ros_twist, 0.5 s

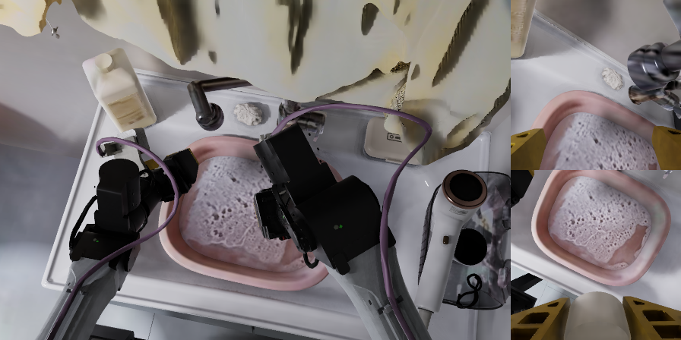R 257 -6 328, 25 22 -94, 45 -89 -9, 35. L 345 208 163, 83 -16 -54, 21 -81 56, 73. Camera 58 -4 1085, 31 6 -95, 20 -98 0

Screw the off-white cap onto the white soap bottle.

right_twist: {linear: {x: 0.001, y: -0.001, z: -0.001}, angular: {x: -0.50, y: -0.44, z: 1.80}}
right_gripper: {position: 0.000}
left_twist: {linear: {x: 0.062, y: 0.073, z: -0.019}, angular: {x: 0.54, y: 0.05, z: 0.41}}
left_gripper: {position: 0.094}
